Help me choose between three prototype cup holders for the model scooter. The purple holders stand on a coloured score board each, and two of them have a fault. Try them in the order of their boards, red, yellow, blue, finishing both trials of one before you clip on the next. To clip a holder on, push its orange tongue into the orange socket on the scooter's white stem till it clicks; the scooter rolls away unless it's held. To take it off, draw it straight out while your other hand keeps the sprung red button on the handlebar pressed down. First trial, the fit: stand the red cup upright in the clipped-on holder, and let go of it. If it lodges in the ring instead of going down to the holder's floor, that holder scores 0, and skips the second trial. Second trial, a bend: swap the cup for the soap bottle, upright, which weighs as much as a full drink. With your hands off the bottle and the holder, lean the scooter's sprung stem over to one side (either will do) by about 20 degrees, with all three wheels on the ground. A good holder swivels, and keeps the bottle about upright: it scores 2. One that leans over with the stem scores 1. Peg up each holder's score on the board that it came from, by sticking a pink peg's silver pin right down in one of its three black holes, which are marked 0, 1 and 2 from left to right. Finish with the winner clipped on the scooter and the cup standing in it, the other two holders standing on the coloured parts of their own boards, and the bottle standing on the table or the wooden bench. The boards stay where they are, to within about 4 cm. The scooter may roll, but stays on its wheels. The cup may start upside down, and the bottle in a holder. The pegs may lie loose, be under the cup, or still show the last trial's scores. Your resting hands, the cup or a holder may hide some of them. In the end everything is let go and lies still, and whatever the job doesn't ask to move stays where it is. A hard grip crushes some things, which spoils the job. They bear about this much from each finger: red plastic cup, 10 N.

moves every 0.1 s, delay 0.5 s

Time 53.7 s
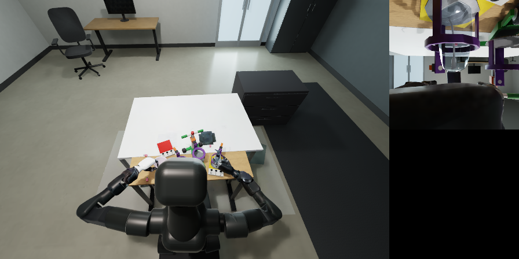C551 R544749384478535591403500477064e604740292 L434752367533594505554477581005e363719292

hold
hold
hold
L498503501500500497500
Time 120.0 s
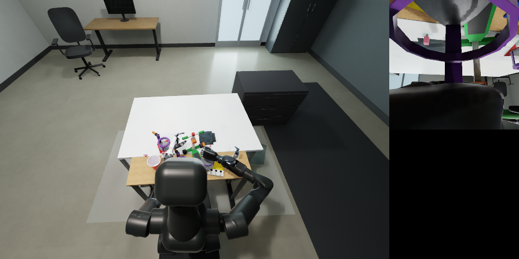C551 R515744400477559577404500471020e596723325 L481729415591518538475452584024e437761318

R489501498500496500490e495495507
R489502498500495500490e495494507
R490500498500495500490
R492498499
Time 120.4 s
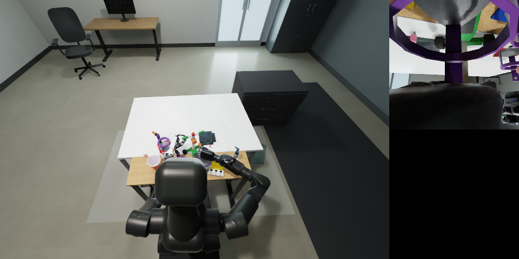C551 R510744400472559576406500466020e594723328 L482729415591518537475452584020e438761318

R494498499 Le505501499
R496499499 Le506501499
R497500499
R497500499
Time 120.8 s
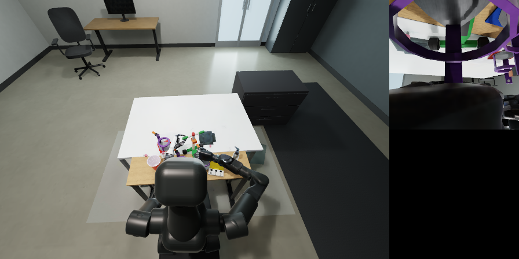C551 R507745399469560574408501461020e592723330 L482729415591518537475451584020e438761318

R498500499
hold
hold
hold
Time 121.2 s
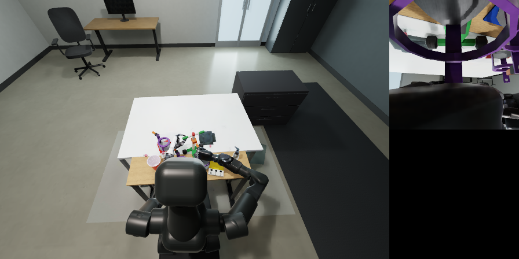C551 R506745399468559574408500460020e592722330 L482729415591519537476451584020e439761318

hold
R498501505
R496501508499500501490
R496501507
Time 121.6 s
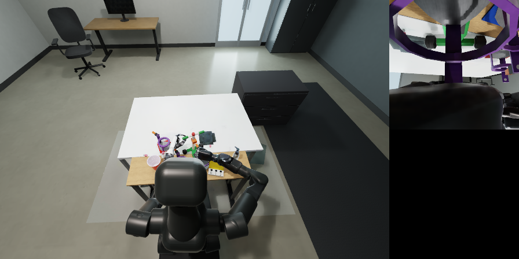C551 R506745399468559574408500460020e591722331 L482729415591519537476451584020e439761318

R496500505
R496500506
R497500505
R496500505
R496500506
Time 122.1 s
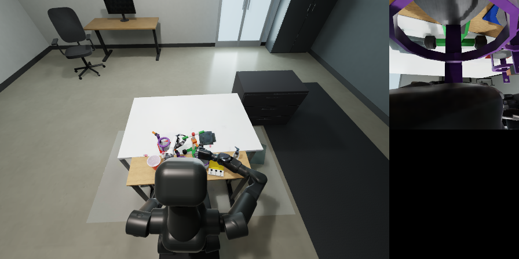C551 R505745401467560573408499460020e590722332 L482729415591519537476451584020e439761318

R497500505
R498500502
hold
hold
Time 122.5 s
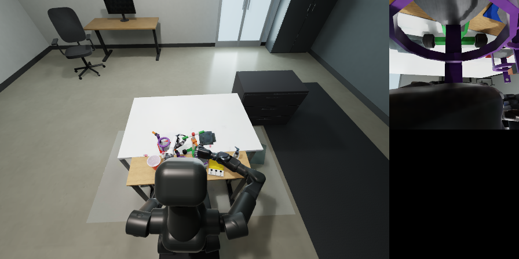C551 R504745403467560573408499460020e588723333 L482729415591519537475451584020e439761318

hold
R498500506
R495500511
R493499514
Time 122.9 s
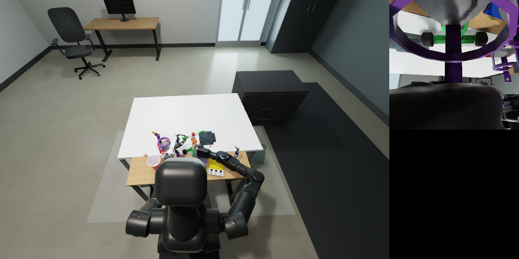C551 R503745404467560573408499460020e587723334 L482729415591519537475451584020e440761318

R494498513500500501490
R496499508
R497500507
R497499508
R498499506
R498499506
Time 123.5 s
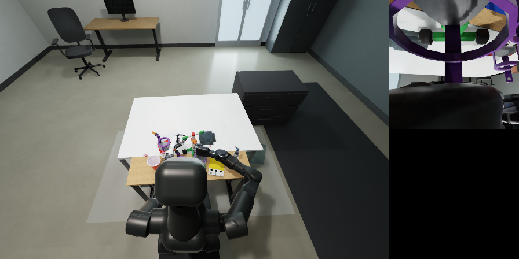C551 R502745408466560573409498459020e584723336 L482729416591519538475451584020e440761318

R498499507
R498499506
R499499503
R500499502
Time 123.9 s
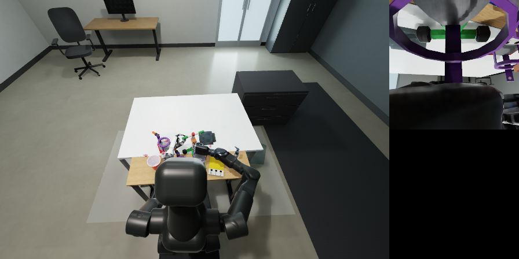C551 R501745410466560573409498459020e582722338 L481729416591519538475452584020e440761318

R502500500
R503500498
R503500499
R502500499e503496500
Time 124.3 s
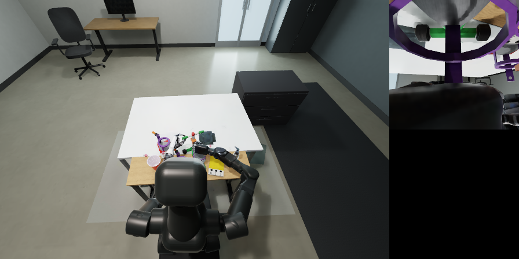C551 R500745411466560573409498459020e581722339 L481729416591519538475452584020e440761318

R502500500
R502499500
R502499501
R502499501
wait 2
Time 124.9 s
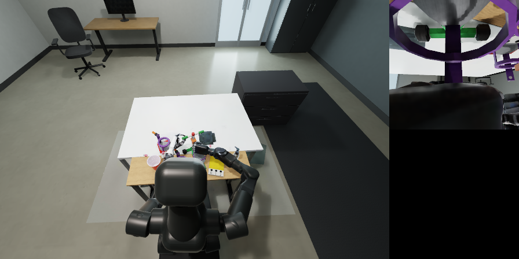C551 R500746411466560573409497459020e581722339 L481729416591519538475452584020e440761318

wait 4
R501500501500500500540 L500500500500500500535
R501500501500500500540 L500500500500500500535
R500500500500500500529 L500500500500500500523
R499501499500500500509 L500501500500500500506
R500501499500500500505
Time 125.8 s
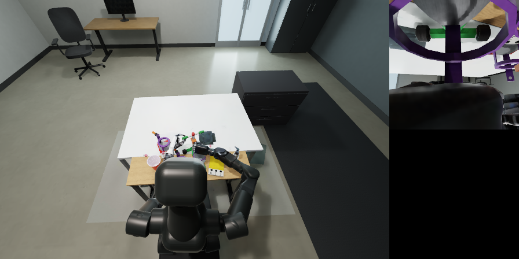C551 R500746411466560573409498459023e581721339 L481729416591519538475451584021e440761318

hold
hold
hold
R503493489 L487497496
